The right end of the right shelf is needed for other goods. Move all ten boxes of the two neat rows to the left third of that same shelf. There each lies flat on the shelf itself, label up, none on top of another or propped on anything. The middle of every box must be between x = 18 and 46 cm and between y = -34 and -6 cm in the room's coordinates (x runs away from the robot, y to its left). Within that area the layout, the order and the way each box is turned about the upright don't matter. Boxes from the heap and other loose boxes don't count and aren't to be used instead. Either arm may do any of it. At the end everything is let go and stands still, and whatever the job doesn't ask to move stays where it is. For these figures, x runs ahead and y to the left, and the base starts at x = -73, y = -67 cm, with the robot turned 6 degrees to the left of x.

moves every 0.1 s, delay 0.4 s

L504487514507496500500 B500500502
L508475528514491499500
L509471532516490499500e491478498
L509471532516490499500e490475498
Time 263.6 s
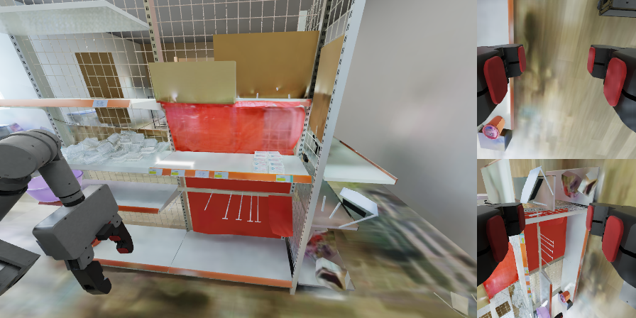C525 R628574282502564577496577437106e661560185 L395638338503600503499503400106e355576305 E500524

L510470532516490499500
L509470532516489499500
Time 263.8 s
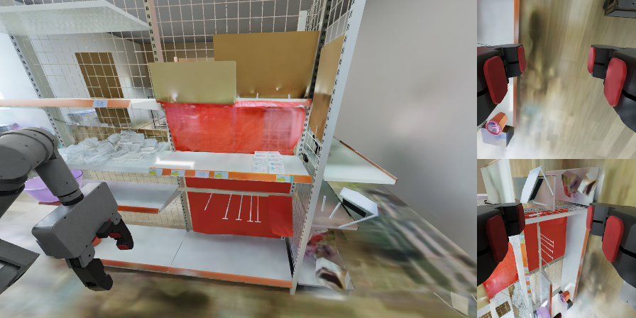C525 R628574282502564577496577437106e661560185 L396633344502599513505513401106e355573305 E500524

L510470533517490499500e494469497
R500502500 L509471533518490499500e520500513
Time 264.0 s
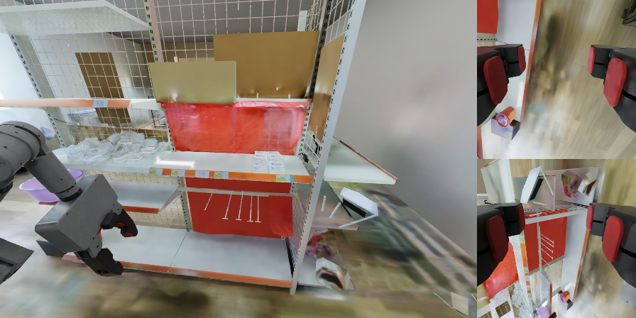C525 R628574282502564577496577437106e661560185 L399627351502597525512525404106e354569306 E500524

L510471532518490499500
R500497501 L511473531518490499500
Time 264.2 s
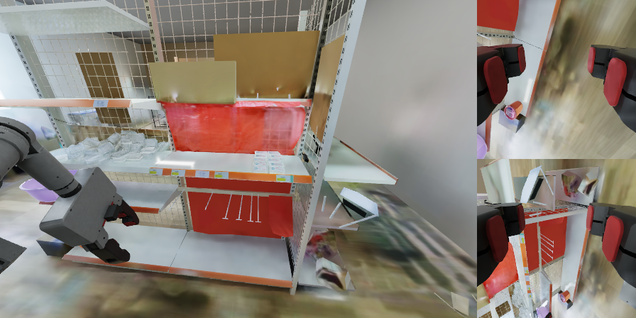C525 R628574282502564577496577436106e660560185 L401620358500593536519536409106e353563305 E500524

R500494501 L510473532518490499500
R500492501 L512473532518491498500
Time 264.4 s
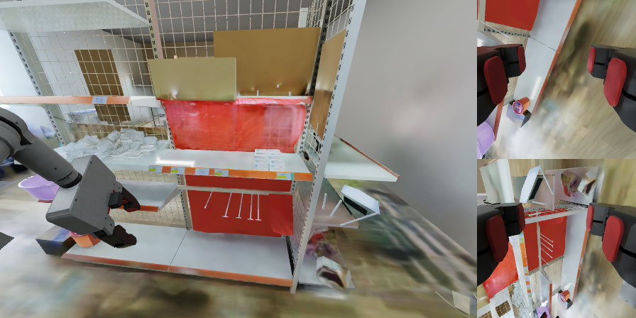C524 R625571280502564577496577436106e656558181 L399608364496588548527547416106e355558306 E500524

R501491501 L511473532518490498500
R500490501 L511472532517490499500
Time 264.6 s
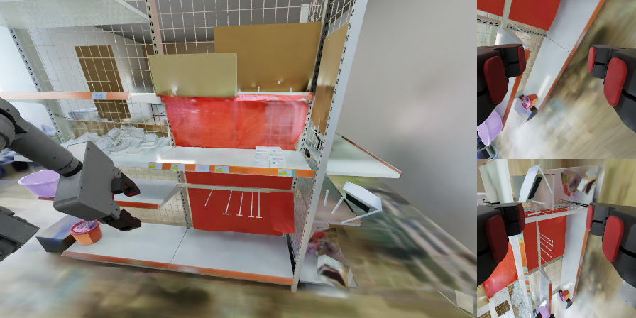C524 R626569281502564577495577436106e656557181 L402599372492582557532556424106e367560313 E500524

R500490500 L510471532517490499500
R500492500 L509471532516490498500
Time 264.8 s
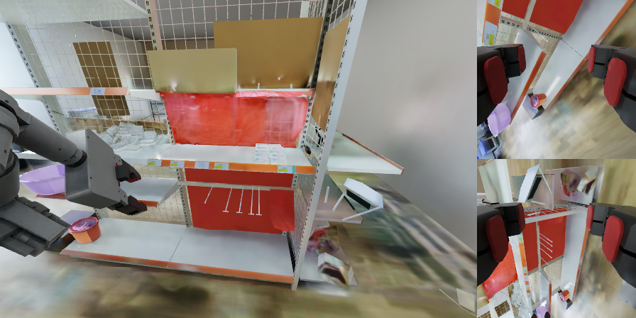C524 R631561279501564577496577436106e660549179 L409584376489573567538565435106e382557314 E500524

R500494500 L509471533516490499500
R500496500 L510471533516490499500
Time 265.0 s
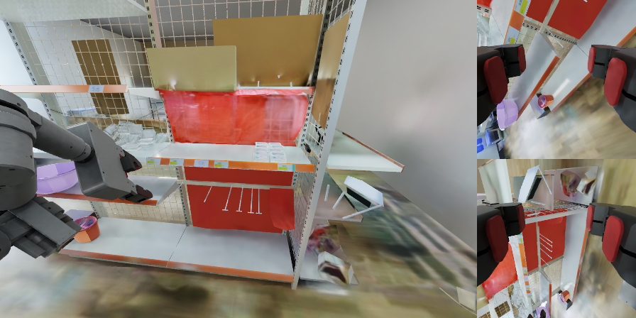C524 R628563287502564577495577436106e655551186 L408580391484564575543573447106e384560324 E500524

L509470533517490499500e526512503
L510470532517491499500e528516503
